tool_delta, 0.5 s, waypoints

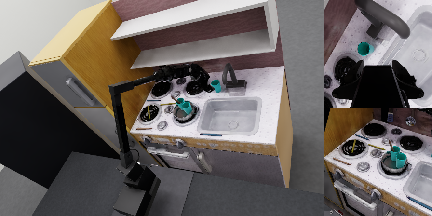R -102 636 737, 25 91 33, 22 28 -93, 55. Camera 749, -31 64 70, 90 44 0

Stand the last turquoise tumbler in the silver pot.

R512455548479532470501
